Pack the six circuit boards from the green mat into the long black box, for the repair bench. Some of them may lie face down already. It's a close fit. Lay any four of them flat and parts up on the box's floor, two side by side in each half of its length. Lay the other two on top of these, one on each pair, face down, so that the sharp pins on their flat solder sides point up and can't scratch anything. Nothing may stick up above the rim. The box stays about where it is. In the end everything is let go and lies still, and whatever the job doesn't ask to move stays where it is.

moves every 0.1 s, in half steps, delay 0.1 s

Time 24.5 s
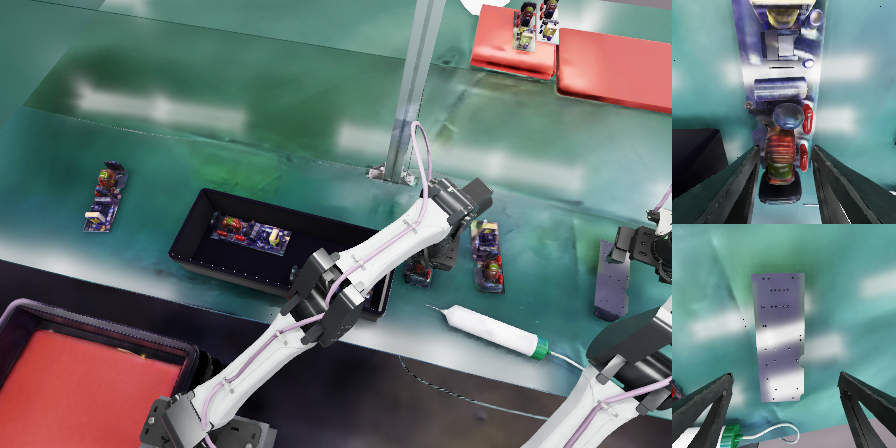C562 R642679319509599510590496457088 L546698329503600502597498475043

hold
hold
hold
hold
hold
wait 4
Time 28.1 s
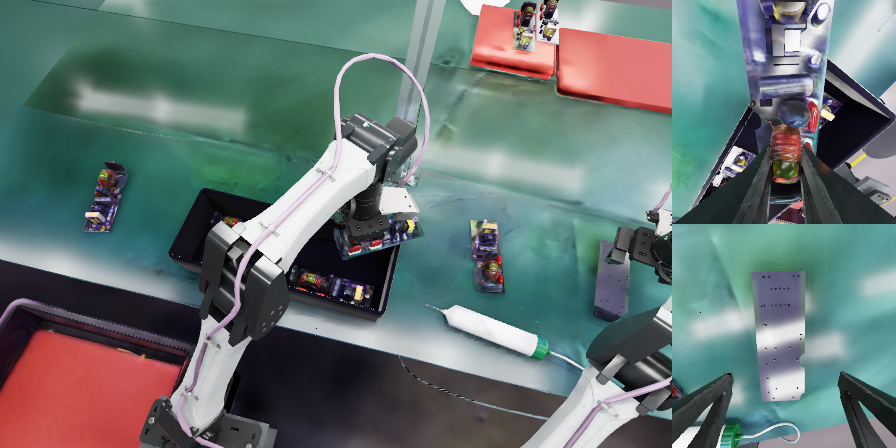C562 R642679318508599509590497457088 L508669331499600495522495403022

L426468520514588489490
L426486520516582490490
L441496512512562491490
L457500507511546494490
L482484510512528491490
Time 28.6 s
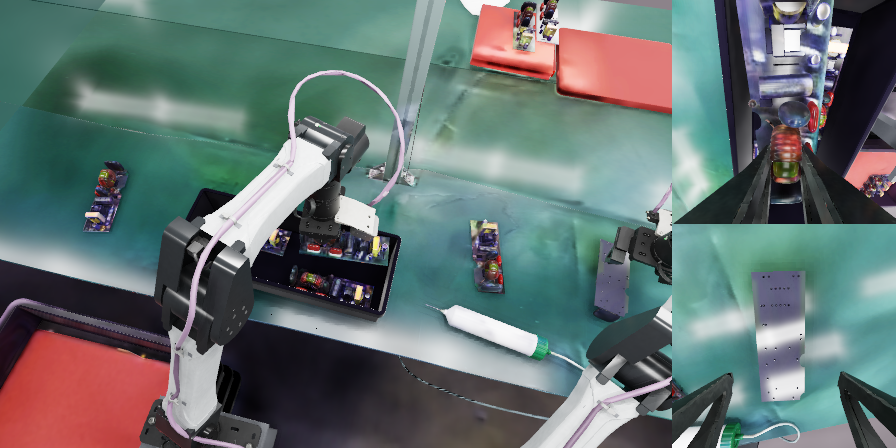C562 R642679318508599509590497457088 L493674332498600493481493402022

L494470509512518491490
L501456512514512491490
L500454508512508491490
L499454506511504492490
L497454505511504494490
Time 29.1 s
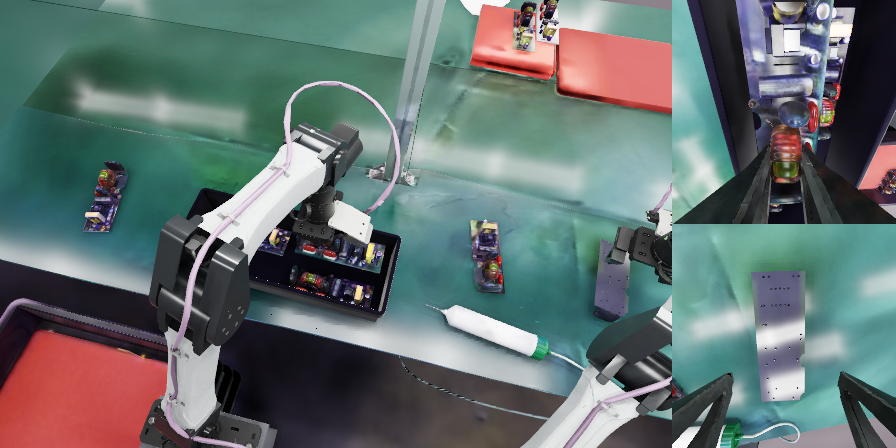C562 R642679318508599509590497457088 L492675332499600495474494404022

L498460502509502494490
L498472502505500495490
L500488500
hold
hold
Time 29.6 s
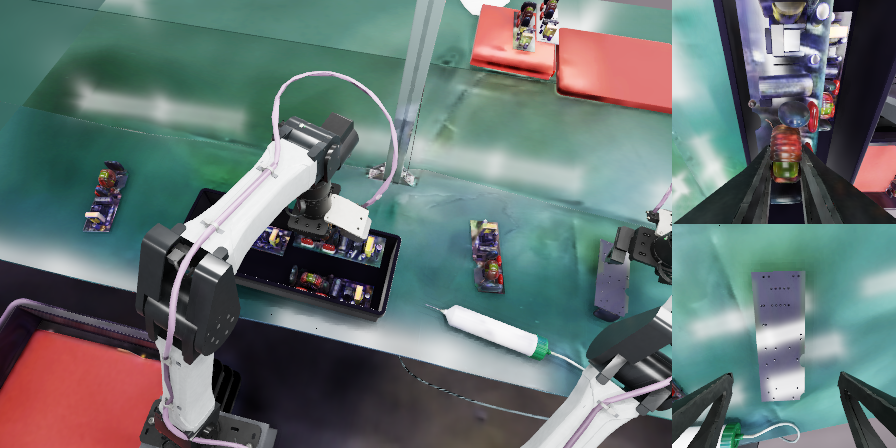C562 R642679318508599509590497457088 L492670333501600499474500404022

L504502499
L504504499
L504504499
L502506500
L502506500
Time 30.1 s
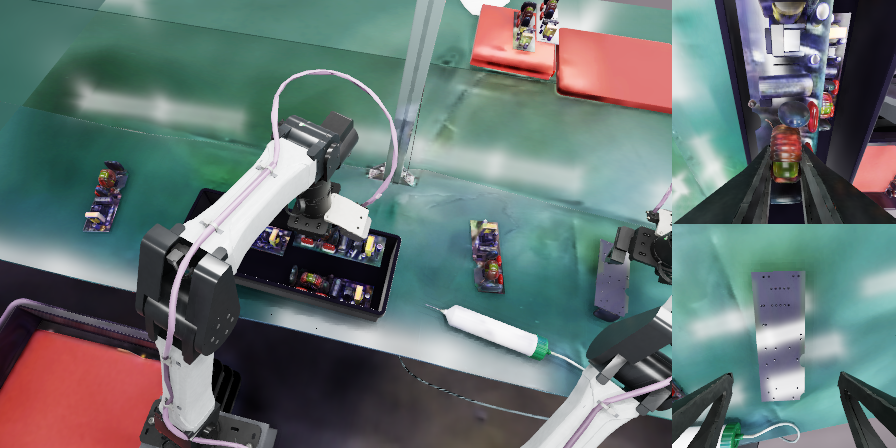C562 R642679318508599509590497457088 L492669333502600499474500404022

L502506500
L500506500
L500506500
L504526509502502500490
L508546519504504497490
L507578525
L505604525
L503614522500504498490
